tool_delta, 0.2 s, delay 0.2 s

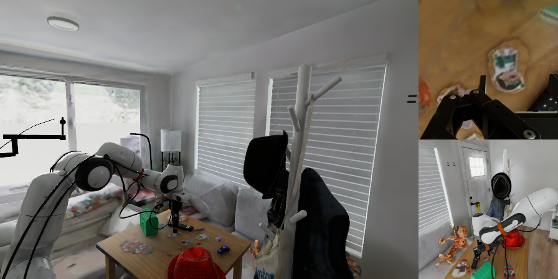R -166 614 1039, -2 100 -1, -19 1 98, 75. Camera 647, 0 12 99, 100 -3 0

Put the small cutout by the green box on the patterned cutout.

R487502509500498503501
